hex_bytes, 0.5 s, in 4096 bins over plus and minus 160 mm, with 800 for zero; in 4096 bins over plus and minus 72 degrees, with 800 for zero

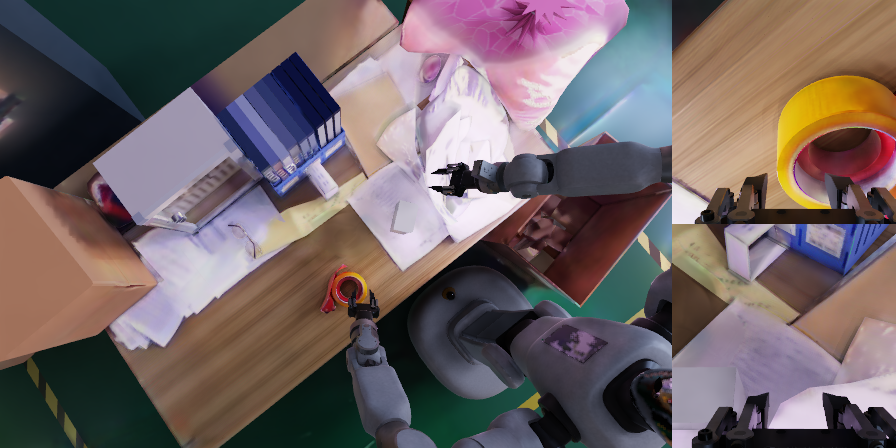R 268 1194 228, -56 82 14, 25 0 97, 39. L 71 1324 -102, 2 87 50, -100 0 4, 44. Camera 1390, -1 100 8, 100 1 0

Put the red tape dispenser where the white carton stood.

8008008008008008009F47C27F84948008008008F9
